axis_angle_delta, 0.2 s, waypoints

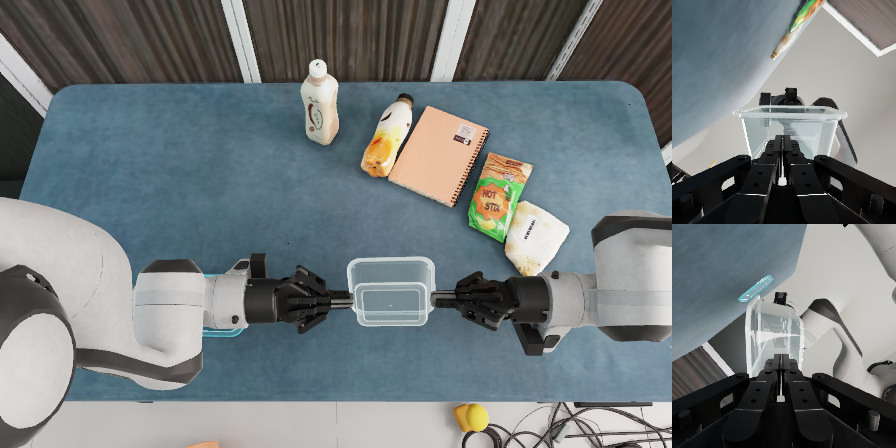R 405 -173 130, -1 100 -3, -80 1 60, 1. L 405 -9 112, 4 -100 -4, 62 0 79, 1. Camera 198 -20 873, 41 3 -91, 3 -100 -2

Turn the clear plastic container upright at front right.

right position: 0.2 0.3 -0.8; rotation: 0.05 -1.00 0.05 33.7; gripper: 0.0
left position: -0.4 -0.7 0.9; rotation: 0.00 -1.00 -0.03 33.8; gripper: 0.0
